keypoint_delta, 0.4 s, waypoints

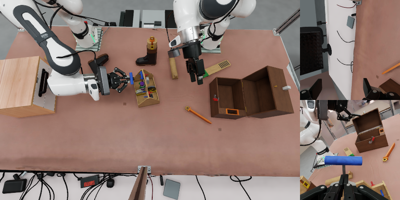R -98 622 331, 89 35 29, 12 44 -89, 5. L 214 543 271, 25 56 -79, -4 82 57, 78. Camera 936, 0 95 32, 100 0 0

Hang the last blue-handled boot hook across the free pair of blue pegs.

R497637479483553474485533479 L565519473492536610536604569
